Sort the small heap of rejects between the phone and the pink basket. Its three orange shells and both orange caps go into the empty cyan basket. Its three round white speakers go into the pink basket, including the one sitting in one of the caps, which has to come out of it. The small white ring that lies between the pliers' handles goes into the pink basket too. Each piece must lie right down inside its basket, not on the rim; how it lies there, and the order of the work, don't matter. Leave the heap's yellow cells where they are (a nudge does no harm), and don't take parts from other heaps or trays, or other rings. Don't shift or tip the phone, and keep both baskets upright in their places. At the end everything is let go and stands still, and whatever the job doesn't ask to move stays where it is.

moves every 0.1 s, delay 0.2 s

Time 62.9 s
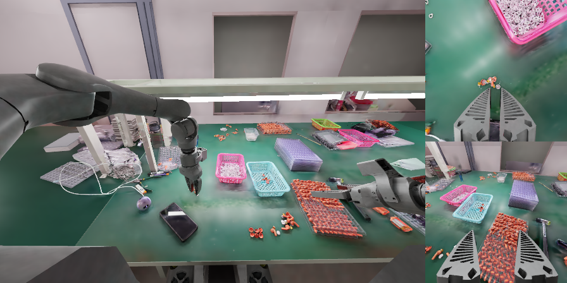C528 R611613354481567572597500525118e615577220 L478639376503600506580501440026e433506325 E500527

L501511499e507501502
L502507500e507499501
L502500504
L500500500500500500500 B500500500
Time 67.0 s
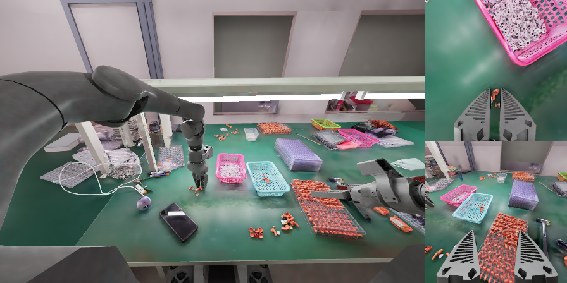C528 R611613354481567572597500525118e615577220 L484643388503600505579500438026e455509327 E500527

hold
hold
hold
hold
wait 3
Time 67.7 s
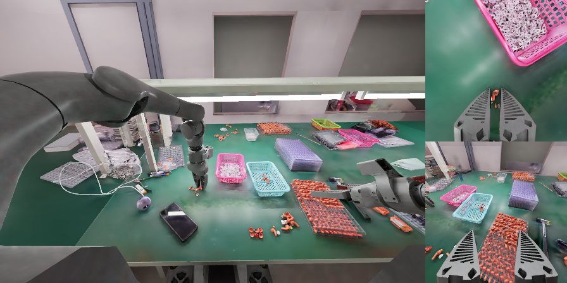C528 R611613354481567572597500525118e615577220 L484643388503600505579500438026e455509327 E500527

L500500500500500500473
L500500500500500500474
L499500500500500500487
L499500500500500500487
L500500500500500500487
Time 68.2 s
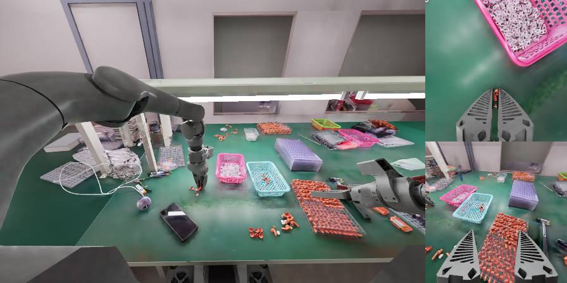C528 R611613354481567572597500525118e615577220 L484643388503600505579500438013e455508327 E500527

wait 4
L499492500
L499485500
L499480500
L500479500
L500486500
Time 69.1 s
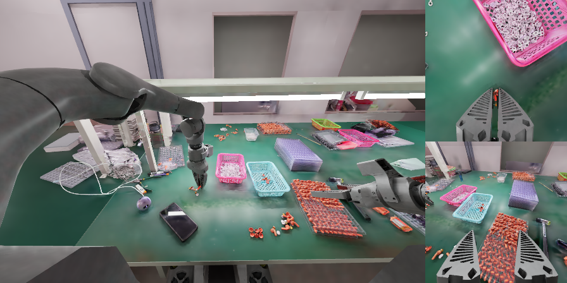C528 R611613354481567572597500525118e615577220 L484639388503600505579501439013e454506326 E500527

L500493499
L501498498
L501498498
L500498498
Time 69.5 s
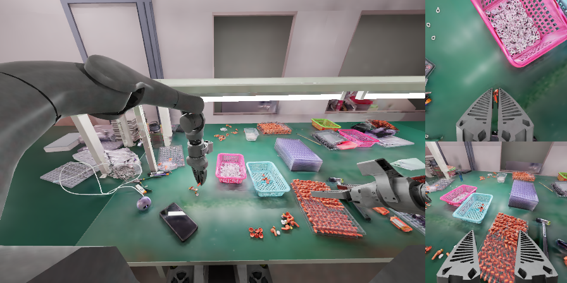C528 R611613354481567572597500525118e615577220 L484636388503600505579501439013e453504326 E500527

L500498498
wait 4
L510490501503502498490
L520481501505504496490
L538470505509506493490
L550465506511506491490
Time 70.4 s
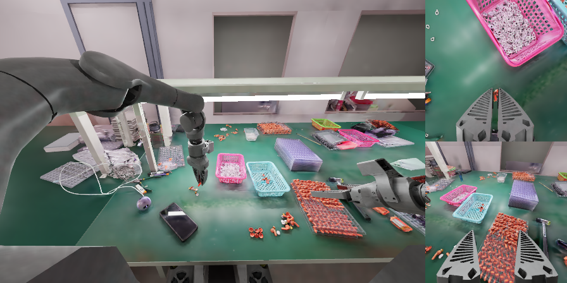C528 R611613354481567572597500525118e615577220 L487632387506600508577500436013e451500325 E500527

L561474506511505490490
L565485507510504491490
L569494505509504492490
L571498503508503492490e513516506
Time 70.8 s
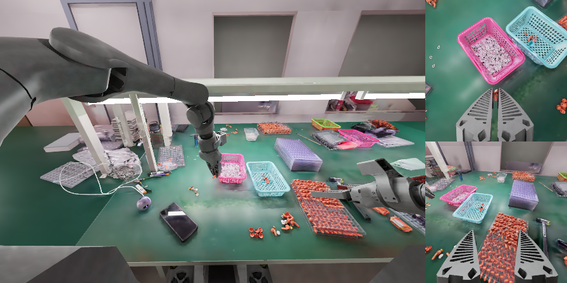C528 R611613354481567572597500525118e615577220 L513621390520595522572501431013e449495323 E500527

L571500501507503492490e515521507
L568504501507503493490
L568505504507503493490
L571504504507503492490
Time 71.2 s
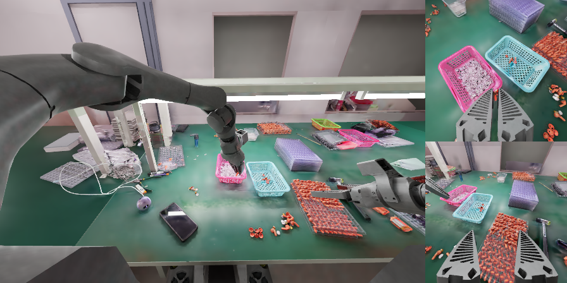C528 R611613354481567572597500525118e615577220 L538620390530591530569501428013e455500325 E500527

L561522508506502494490e532536502
L552538511505501495490e538546500
L531546508
L520539505
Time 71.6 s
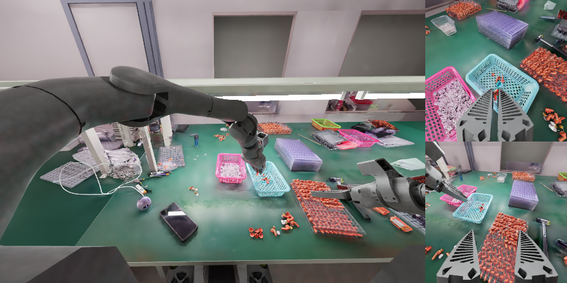C528 R611613354481567572597500525118e615577220 L562627394538585537568502426013e467510325 E500527

L509521504500500500514
L504508501500501500512
L501502501500501500511
L499502502
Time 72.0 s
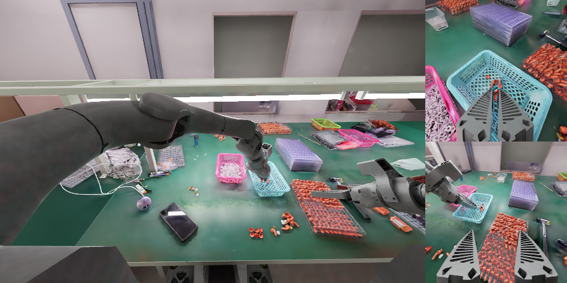C528 R611613354481567572597500525118e615577220 L567636395539584536567500426022e475519324 E500527

L499502501
L498502501
L499502501
hold
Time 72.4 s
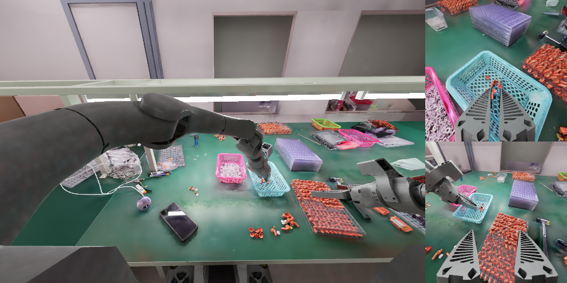C528 R611613354481567572597500525118e615577220 L567636396539584536567501426023e475519323 E500527

hold
hold
hold
L495487496
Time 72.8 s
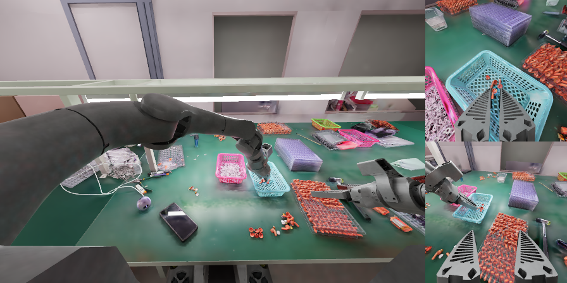C528 R611613354481567572597500525118e615577220 L567636396539584536567501426023e473517324 E500527

L491474493
L475460491501505500500
L460455490501510500500
L444468495501517500509
L436484500501522500509e433484501
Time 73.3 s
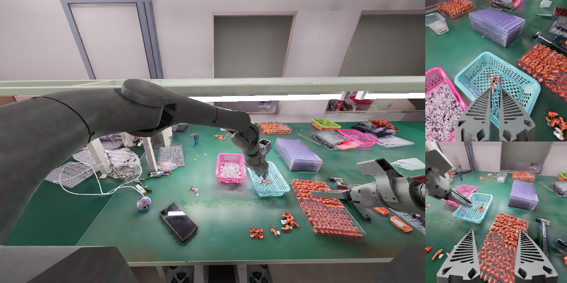C528 R611613354481567572597500525118e615577220 L558625390542585533561501421023e461510326 E500527

L432495500501523500505e437494498
L434499498500522500500
L437499498501522499500
L440495501501523498500
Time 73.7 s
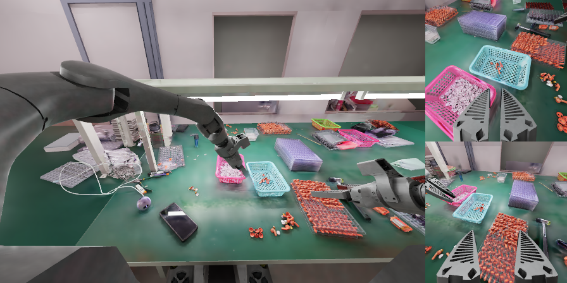C528 R611613354481567572597500525118e615577220 L532623389549585518531503405030e439504325 E500527

L440495500501524498500
L440495503502523498500e472514495
L440497501502523498500e477521497
L438502499501523498500
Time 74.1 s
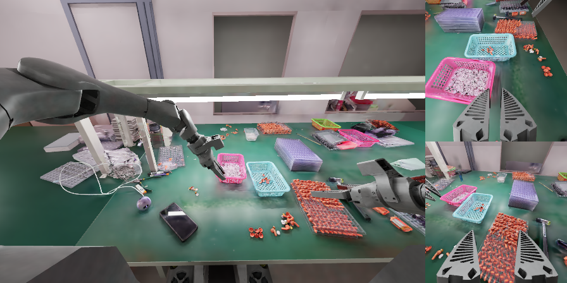C528 R611613354481567572597500525118e615577220 L507622388552585501496504400030e427506323 E500527

L439511499501520498500
L441521500501517499500
L456527498501510499500
L472528498501504499500
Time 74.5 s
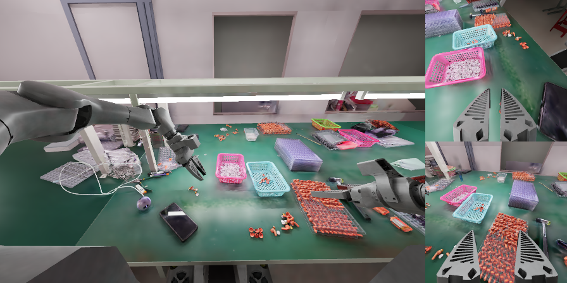C528 R611613354481567572597500525118e615577220 L481626387552585487468505405030e424516323 E500527

L488516498
L498505499
L503499500
L503498501
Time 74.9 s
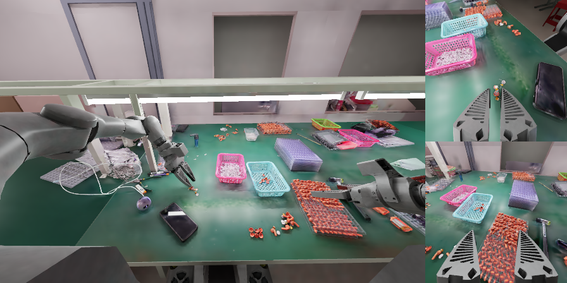C528 R611613354481567572597500525118e615577220 L473634386551585486465505406030e425524325 E500527

L503498501
L503498501
L502499500
hold
hold
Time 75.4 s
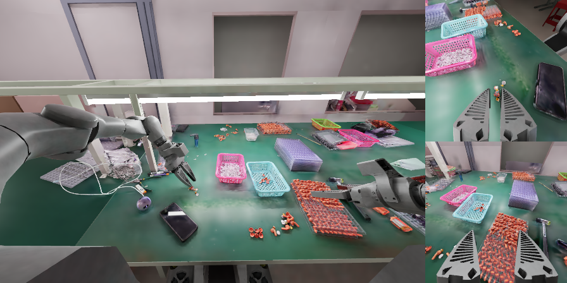C528 R611613354481567572597500525118e615577220 L474634386552584486465506407030e426525325 E500527

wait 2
L500505500
L500510499
L500512499
L500510500e511511503
L499509500499501500500e512511503
L501505502e510510503
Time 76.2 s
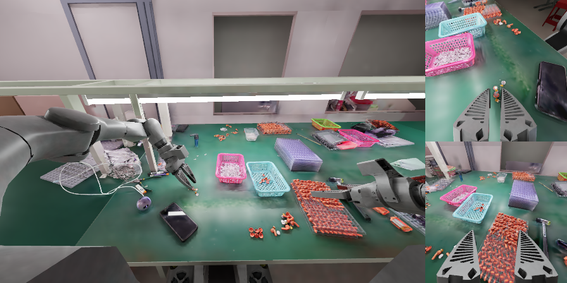C528 R611613354481567572597500525118e615577220 L474638385552584485465506407030e427527325 E500527

L499511498
L499510497
L501507498
L501505500
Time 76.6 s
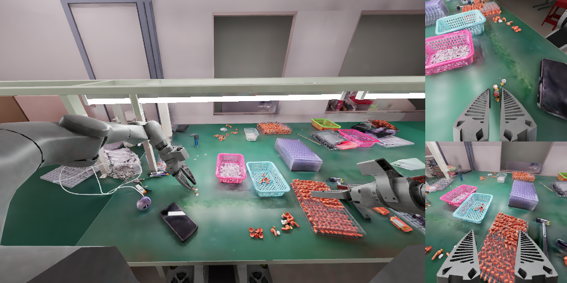C528 R611613354481567572597500525118e615577220 L474640386551584485463505407030e431531326 E500527

L501503501
L501501499
hold
hold
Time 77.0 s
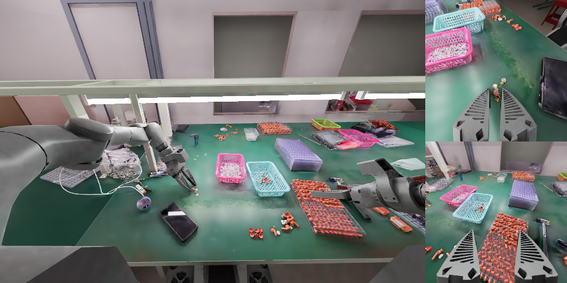C528 R611613354481567572597500525118e615577220 L474641386551584485463505407030e431532326 E500527

hold
hold
L500500502500499500478
L500501502500499500478
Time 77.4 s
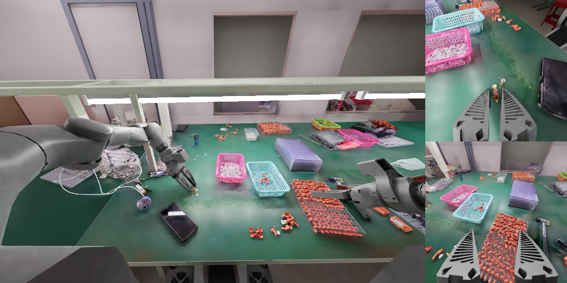C528 R611613354481567572597500525118e615577220 L474641385552584484463505407030e431532326 E500527

L499501501500499500490
L499501501500500500495
L499501500500500500495
L501501499500500500495
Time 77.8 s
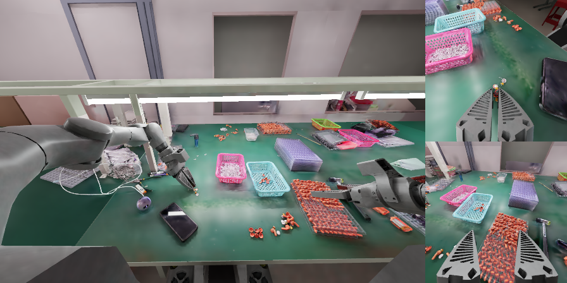C528 R611613354481567572597500525118e615577220 L474641386552584485464506407014e431532326 E500527

hold
L498501500
L498501500
hold
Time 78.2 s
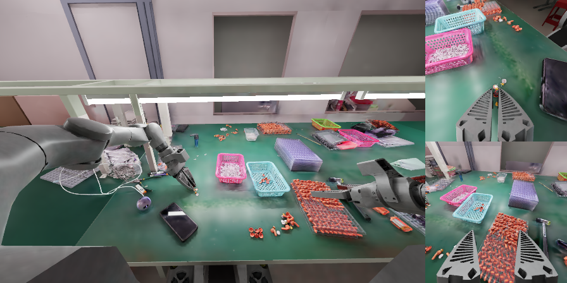C528 R611613354481567572597500525118e615577220 L474641386552584485464506407014e431532326 E500527

L499498500
L499495500
L500490500500498499490
L500487501499496498490
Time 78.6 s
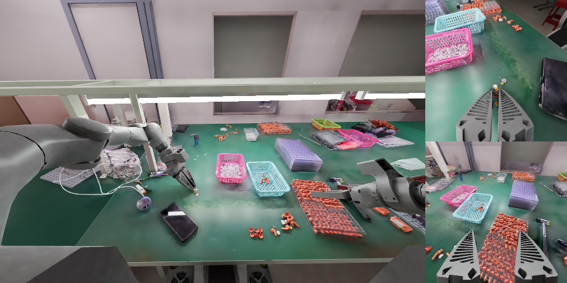C528 R611613354481567572597500525118e615577220 L474641386552584485464506407014e430531326 E500527

L499490501499497499490
L501494501
L502498500
L502499500
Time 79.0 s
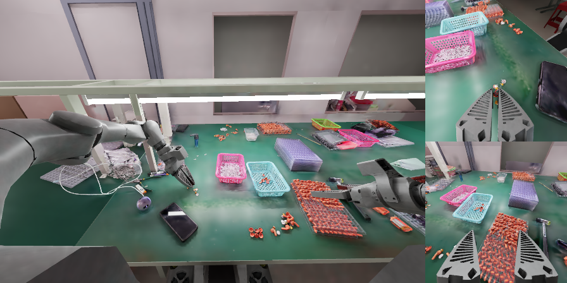C528 R611613354481567572597500525118e615577220 L473638386553584486467505406014e427528325 E500527

L502499500
L502499500
hold
hold
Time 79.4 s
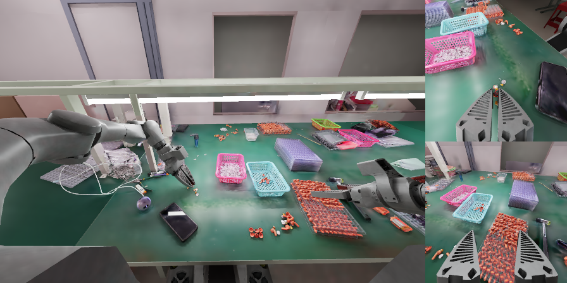C528 R611613354481567572597500525118e615577220 L474637386553583486467505406014e426527325 E500527

hold
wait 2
L504493503500495498490
L509487505500490497490
L513477508499484496490
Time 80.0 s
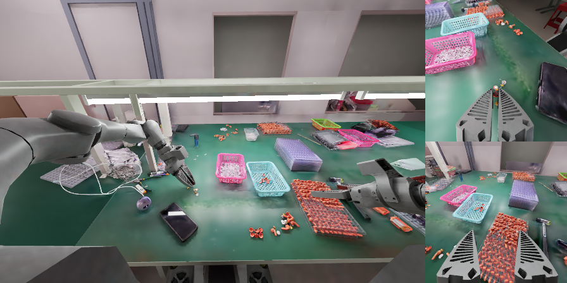C528 R611613354481567572597500525118e615577220 L475637386555583487470506405014e424525324 E500527

L517471510499479495490
L521471512501477496490
L523473513501477496490
L529477514502477497490
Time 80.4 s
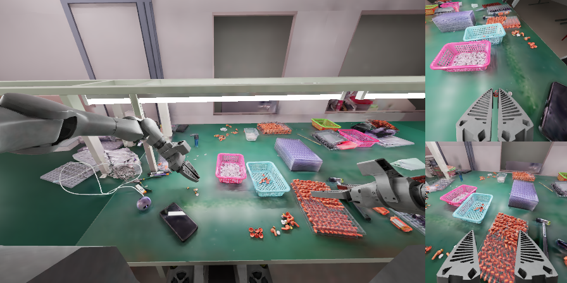C528 R611613354481567572597500525118e615577220 L482628390561579503497506400014e414516319 E500527

L532483516503477498490
L538489517504478499490
L541494518504478500490
L544498517503478501490
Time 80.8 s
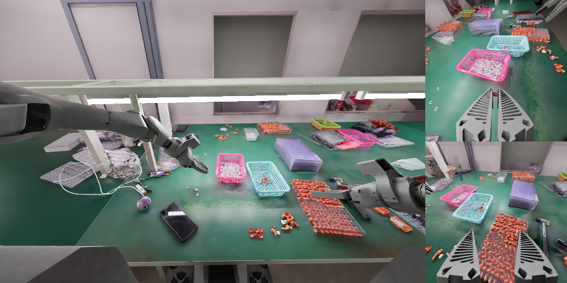C528 R611613354481567572597500525118e615577220 L495621399559576528532510406014e409509315 E500527

L545501515503478502490e523513517
L546508516502479503490e534521522
L545519514500479503490
L538532517499483503490
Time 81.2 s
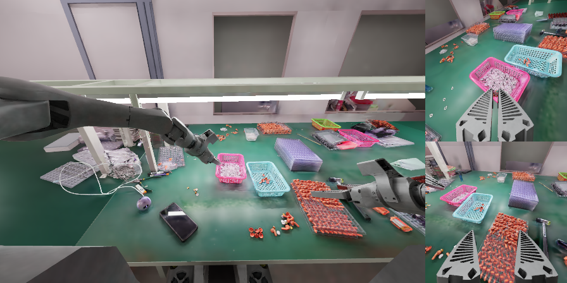C528 R611613354481567572597500525118e615577220 L512618408545574550561516422014e418512320 E500527

L534540518498487503490
L523538515497492502490
L518530511497496501490
L509516506
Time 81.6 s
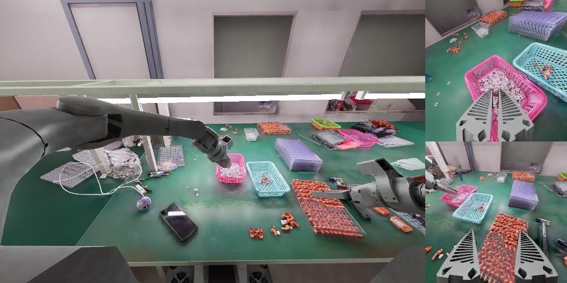C528 R611613354481567572597500525118e615577220 L523632416530577556575517436014e435520327 E500527

L506506500
L502502498
L501501499
L501501499
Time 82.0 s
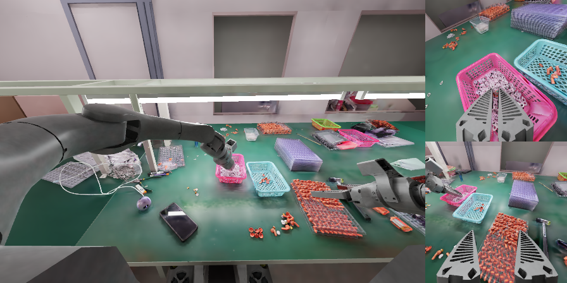C528 R611613354481567572597500525118e615577220 L525635418529578555576517437014e442523328 E500527

L501501499
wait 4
L500501500501506504490
L500501500502511508490
L500498503505519514490
L501496503507524517490
L502494503507526518490
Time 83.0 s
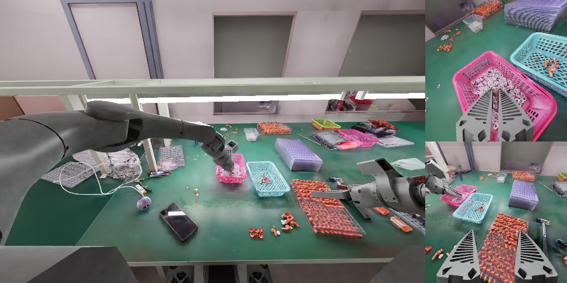C528 R611613354481567572597500525118e615577220 L525637417529580552563525427014e446520328 E500527

L503493503507527518490
L503493504507528518490
L505492504507528517490
L507492504507528516490e515490497
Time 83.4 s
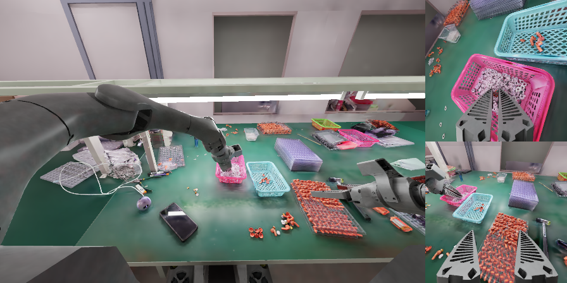C528 R611613354481567572597500525118e615577220 L524638416526584548522543413014e454514328 E500527

L507493503507529516490e513492497
L504496501507529516490
L506495501508529515490
L507494501508529514490
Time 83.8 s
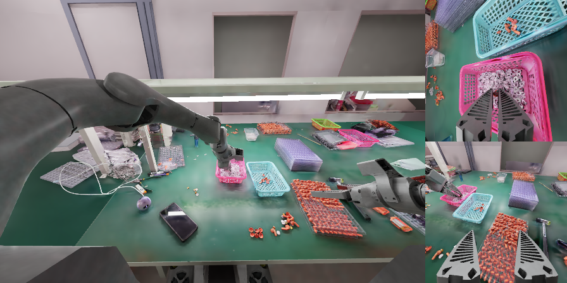C528 R611613354481567572597500525118e615577220 L524637417524586546476551417014e460510327 E500527

L506496500508530514490
L506496500509530514490
L505496499509529514490
L505497499509529515490e506496498
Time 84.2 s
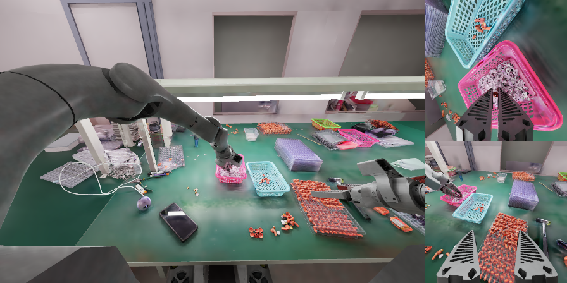C528 R611613354481567572597500525118e615577220 L524637417525585546436550442014e464508325 E500527

L506497499509530515490e506497498
L503499497508529515490
L503499498508529514490
L505497499509529514490
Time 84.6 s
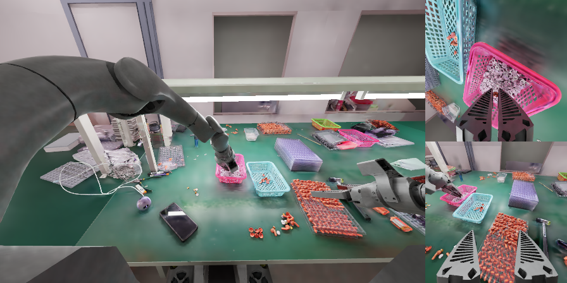C528 R611613354481567572597500525118e615577220 L524637417524585547409537480014e468507324 E500527

L504498498509529515490
L505498497507523512490
L504499497505517509490
L502499498503509504490e498499501
